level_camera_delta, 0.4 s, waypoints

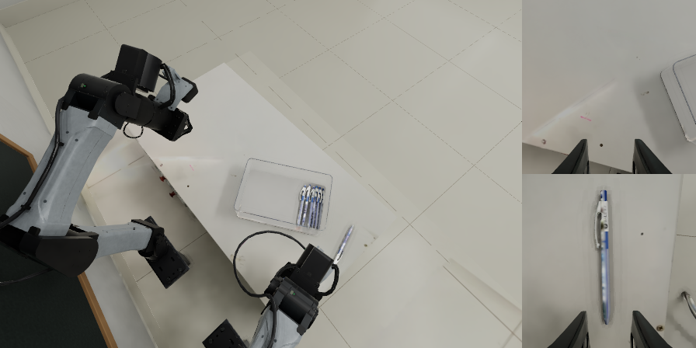R 92 719 41, 18 97 17, 70 0 -72, 28. L -192 533 393, 28 87 41, 83 0 -56, 29. Camera 809, 0 90 44, 100 0 0

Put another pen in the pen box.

R512576516500499501500 L500500500500500500501
